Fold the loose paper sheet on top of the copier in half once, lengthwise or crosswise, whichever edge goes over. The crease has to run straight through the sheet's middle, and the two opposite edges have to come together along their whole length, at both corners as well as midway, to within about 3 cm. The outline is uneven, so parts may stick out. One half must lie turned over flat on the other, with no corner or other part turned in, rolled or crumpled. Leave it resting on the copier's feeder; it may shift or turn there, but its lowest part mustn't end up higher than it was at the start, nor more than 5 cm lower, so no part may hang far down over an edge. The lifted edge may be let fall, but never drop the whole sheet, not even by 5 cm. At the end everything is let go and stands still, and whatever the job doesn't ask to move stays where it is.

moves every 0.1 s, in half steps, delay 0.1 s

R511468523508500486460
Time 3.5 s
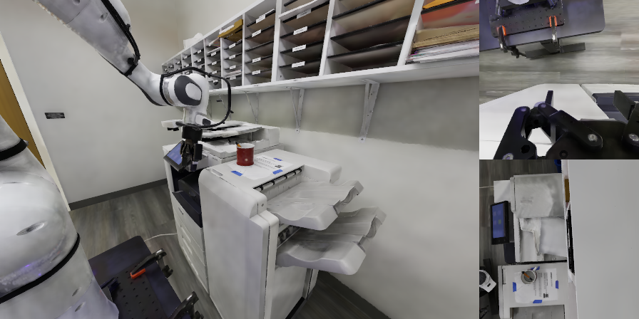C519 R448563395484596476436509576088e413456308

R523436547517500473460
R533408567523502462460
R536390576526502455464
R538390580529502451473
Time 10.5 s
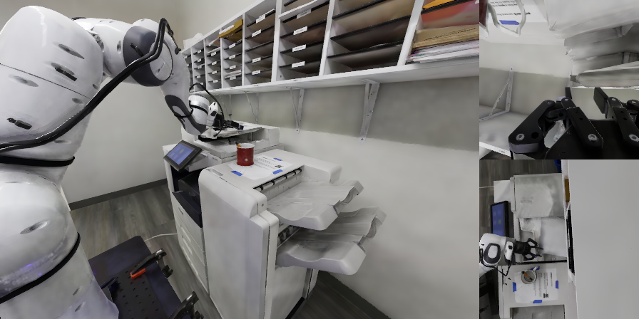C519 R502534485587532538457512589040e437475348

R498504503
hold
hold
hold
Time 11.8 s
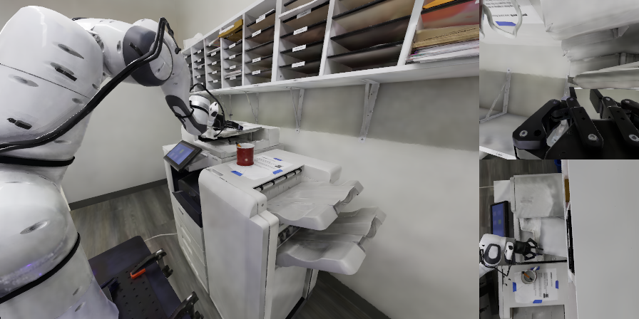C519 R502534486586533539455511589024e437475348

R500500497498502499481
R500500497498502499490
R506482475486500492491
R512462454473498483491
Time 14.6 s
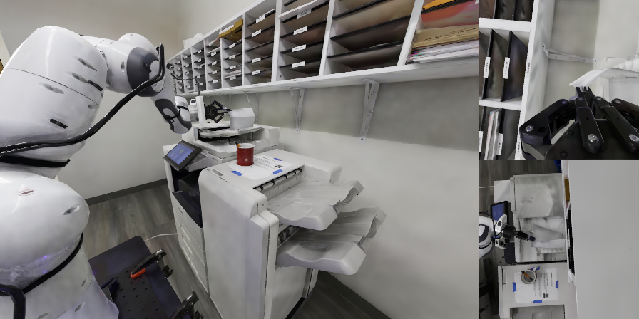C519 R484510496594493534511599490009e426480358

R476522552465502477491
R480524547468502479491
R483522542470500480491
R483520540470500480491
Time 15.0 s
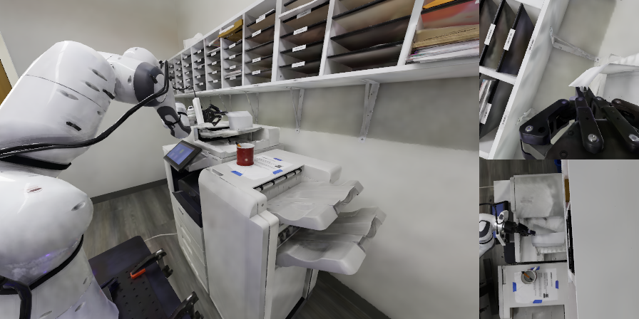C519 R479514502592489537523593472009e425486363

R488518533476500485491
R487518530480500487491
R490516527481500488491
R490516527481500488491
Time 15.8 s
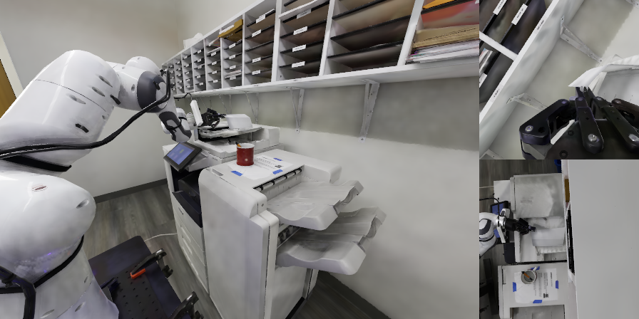C519 R476518506590485540534583456009e423490367

R495514524489498494491
R497510520492498497491
R498506519494500498491
R498506519494500498491
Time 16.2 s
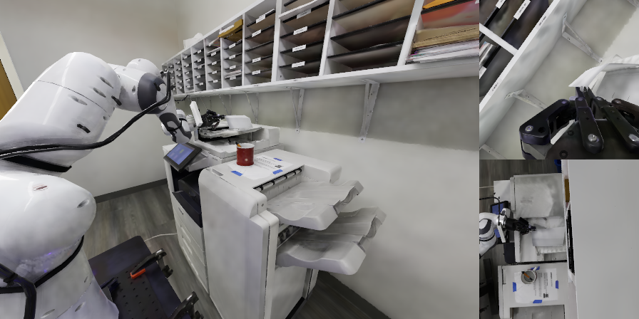C519 R475519507590484541535581454009e423491367

R498506519
R498508516
R499506512
R501504506
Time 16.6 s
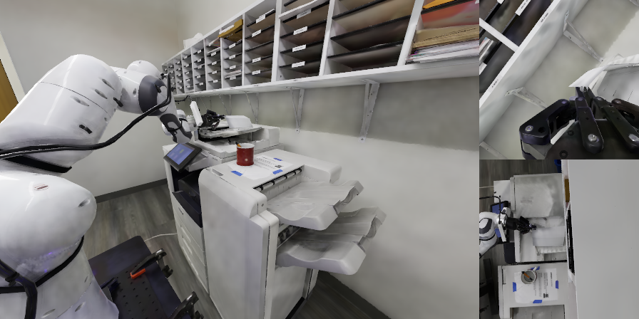C519 R475519509590484541536580452009e423492368

hold
hold
hold
hold
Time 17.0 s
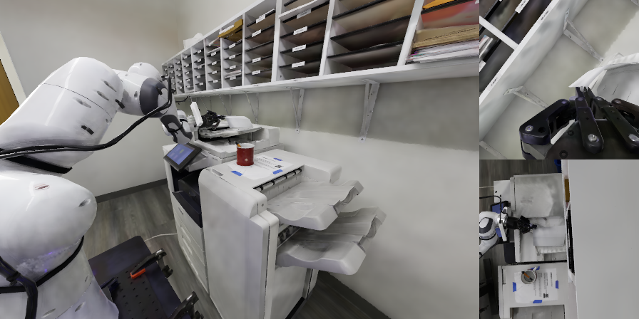C519 R475520510590484541536580452009e423493369

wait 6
R500502497494494515518
R500504497486490529518
R499498494480486537518
R500490490478484543509
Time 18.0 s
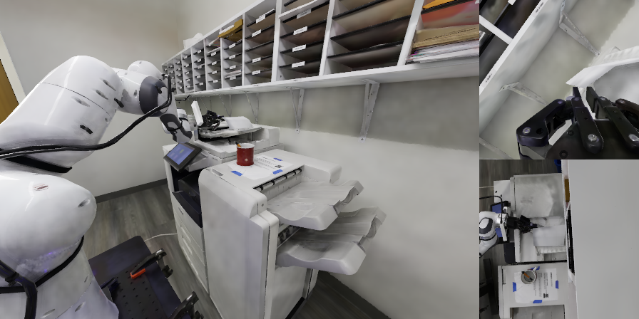C519 R475522511590493544531580450022e424492368

R498490486477482545500
R495496484475482544500
R493502482475482544500
R493506482475482544500
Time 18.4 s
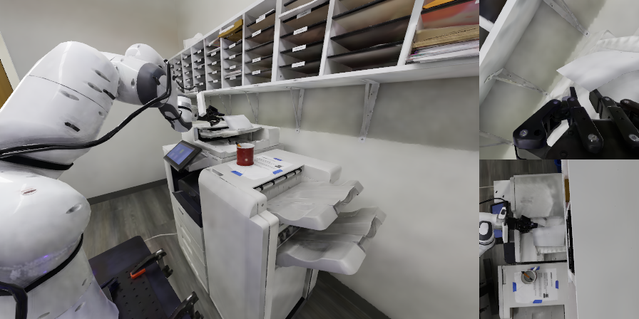C519 R475520512584519551517580442027e428485362

R494508485475482544500
R494508485476484542500
R492504487476484542500
R490502487476484542500
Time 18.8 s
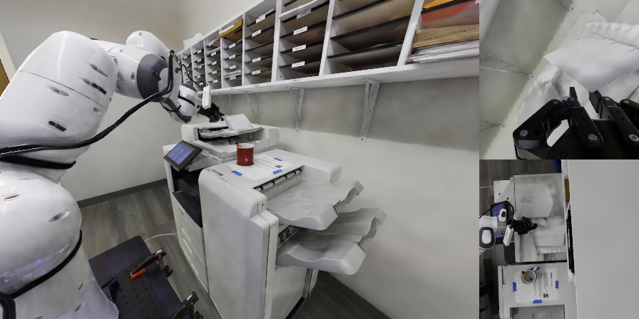C519 R474521510572544554504575434027e432482358

R484498485475482544500
R478496483475482544500
R484496488483486530500
R485496486484488528500
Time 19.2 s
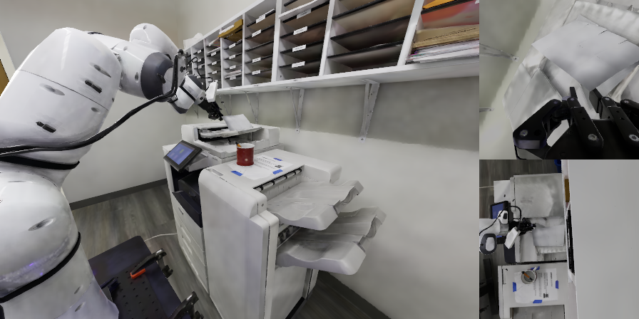C519 R472521509557562553495567426027e436481355

R486504485483492527500
R486506485481492528500
R488504486481492528500
R488506489483490530500
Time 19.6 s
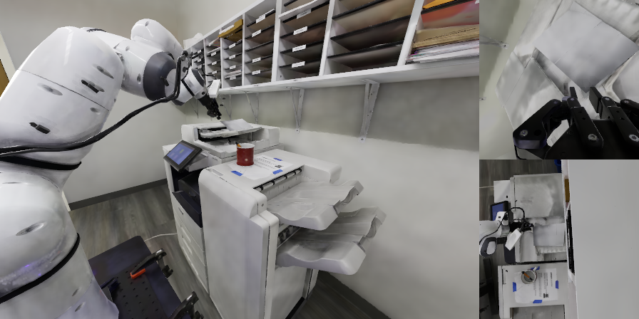C519 R469520507545573552491561421027e438480354

R488508489482490531500
R494508491487492525500
R501508496490496517500
R504510498493498510500
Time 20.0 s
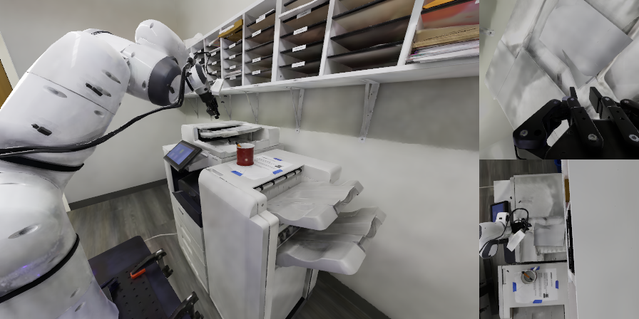C519 R466519505532582548488554417027e440482355

R504510498495500506500
R504510498495500506500
R502508497495500506500
R505506496
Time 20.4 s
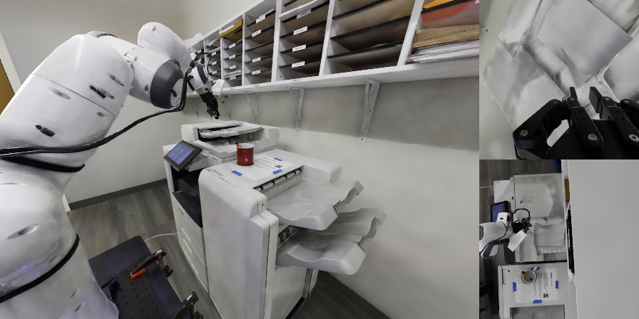C519 R466520505530583547487552416027e440483356

R504502498
R503502500
hold
hold
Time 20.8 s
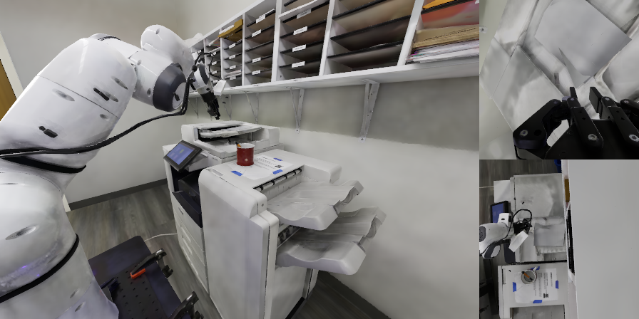C519 R467520505528584546486551415027e441484356

hold
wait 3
R523500492494492485500
R544500488487482473500
R566500484485476464500
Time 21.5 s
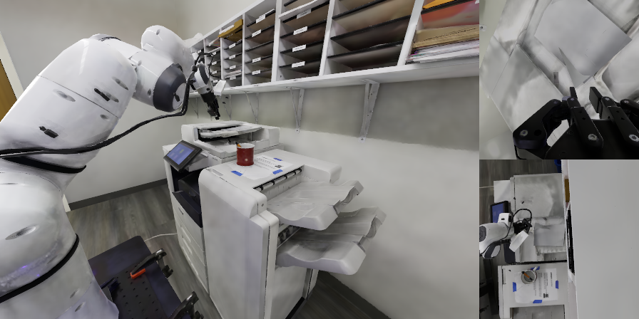C519 R467521504529584545489550414027e441484356

R580498482482474457500
R586498482482474454500
R584498480483472452500
R580498480483472452500
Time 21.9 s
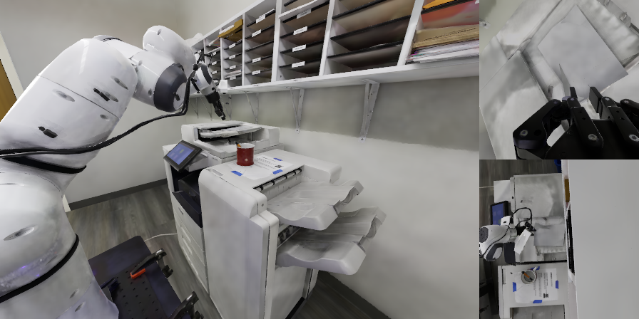C519 R477521502538582543510542410027e442485356

R578498478483472452500
R578498478483470452500
R578496476481470451500
R577494473481470451500
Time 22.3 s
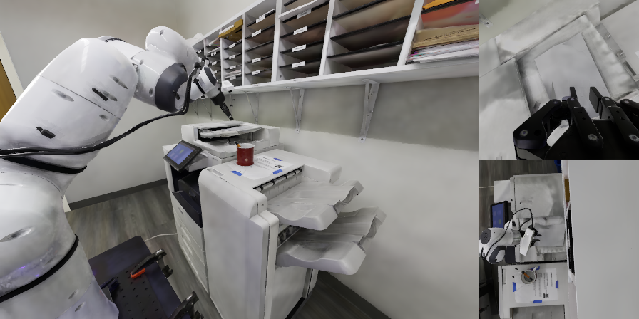C519 R489522501548578541531529410027e444485355

R576494472483470450500
R567494473483468450500
R560496473481468451500
R557506473481468451500
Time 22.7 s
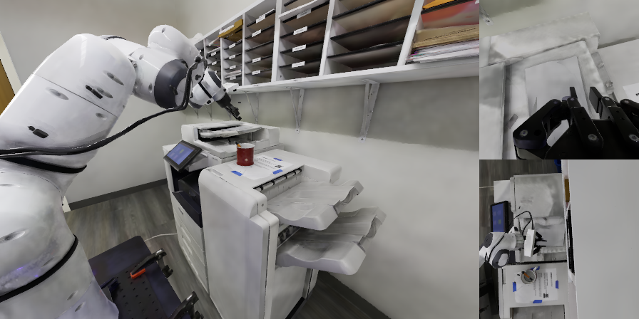C519 R500522499558570543549512414027e446484353

R556514475483470452500
R554538478482470454500
R553558479482468454500
R533548482485476466500
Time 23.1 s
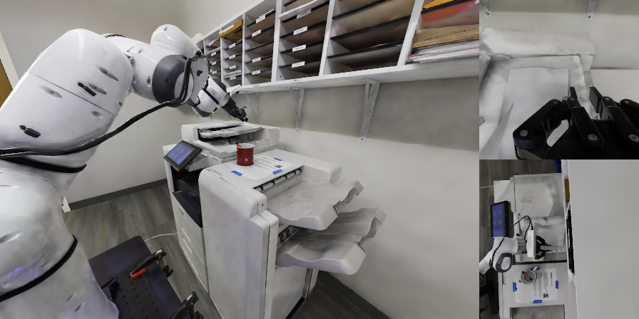C519 R510525498566560545562492422027e448483351

R515542484493484480500
R501534488497490490500
R493526492499494494500
R491526496501496496500
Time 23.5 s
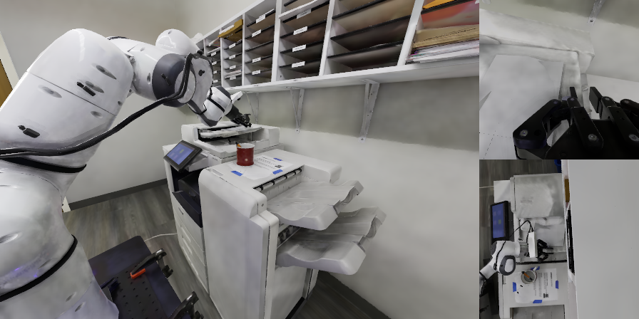C519 R514532496568556547566481427027e449483351

R478520513
R466516529504496498500
R455514544504498498500
R452516554
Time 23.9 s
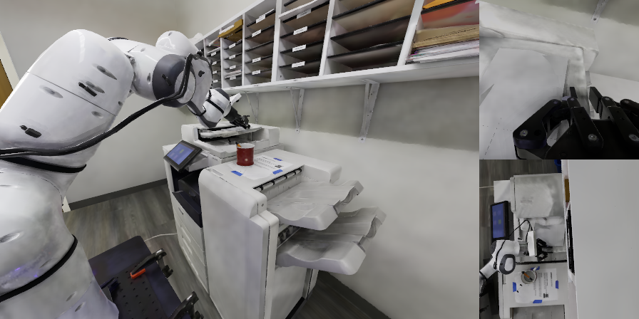C519 R511534497568556547567479429027e449484352

R454516558
R457516561506502499500
R462516561506502499500
R465516561506502499500
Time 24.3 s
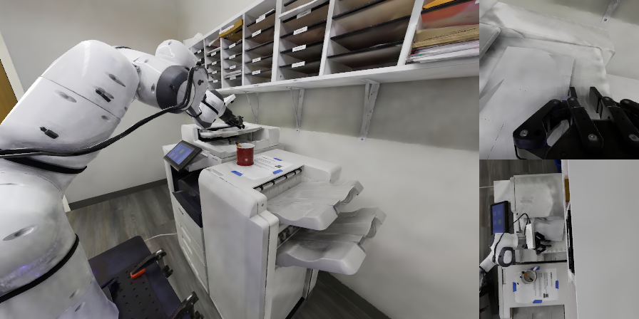C519 R504535503567556548568479429027e447487356

R465516561
R464516563
R473512550
R485510536
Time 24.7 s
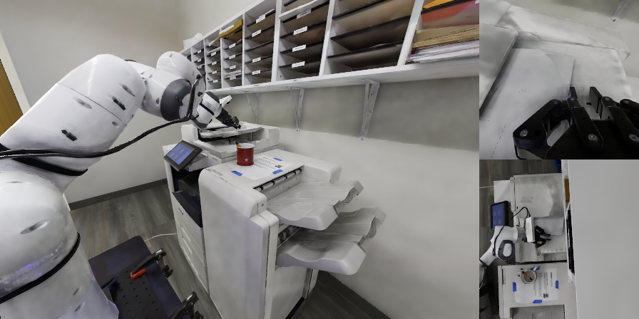C519 R497536511567556548567481428027e444493362

R498480519
R507450508
R498410486
R483382470
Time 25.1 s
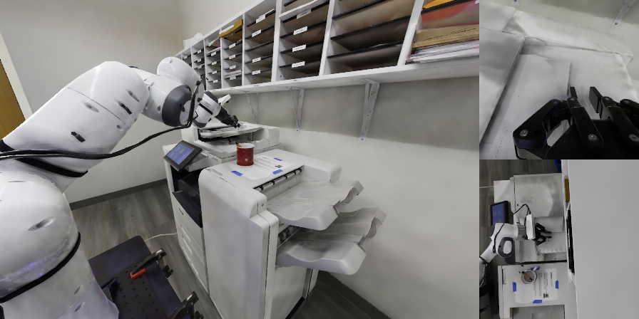C519 R497533514568555548567481428027e442495364

R465362449
R454352434
R461398441
R475448454
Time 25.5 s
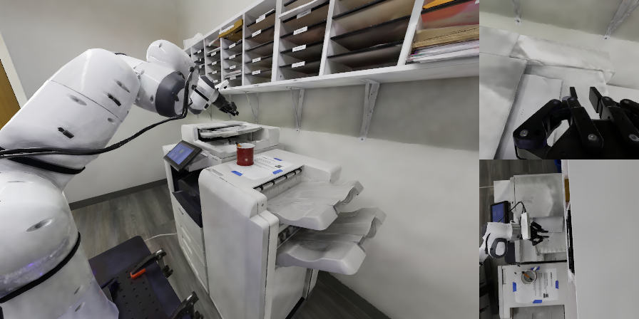C519 R494513510568555549567483428027e440489361

R487492468
R494516478
R498518483
R496512485
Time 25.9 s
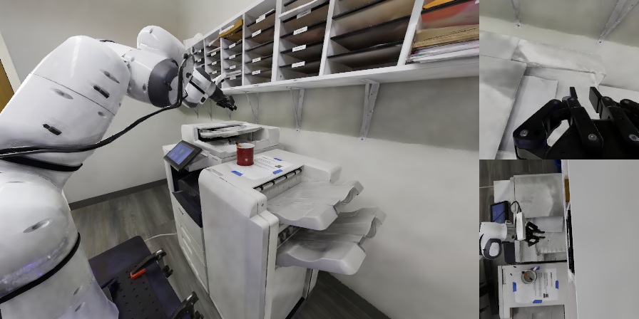C519 R492508507568555549567481428027e439484357

R494502488
R492498491
R492496497
R496496499
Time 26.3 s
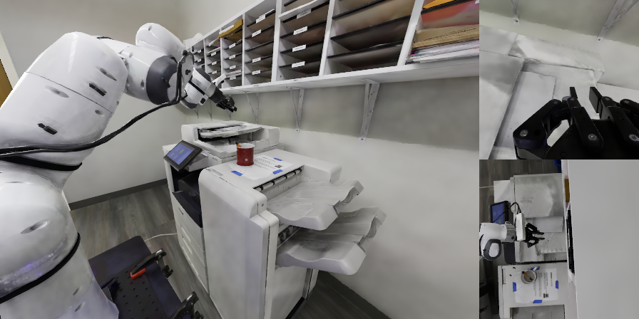C519 R492509505568555548567480428027e439483356

hold
R502502504
R502502504
R502502504
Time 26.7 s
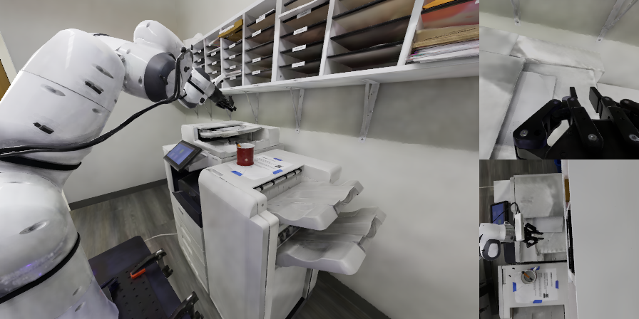C519 R491509505568555548567480428027e439482355

R502500504
R502500504
R502500504
R502500504
R502500504
R502500504
R502500504
R502500504
R502500504
R502500504
R499500504
R499500504
R499500504
R499500504
hold
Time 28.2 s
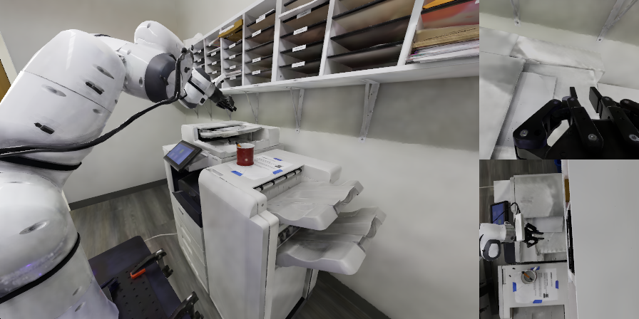C519 R491509505568555549567481428027e439482355

done
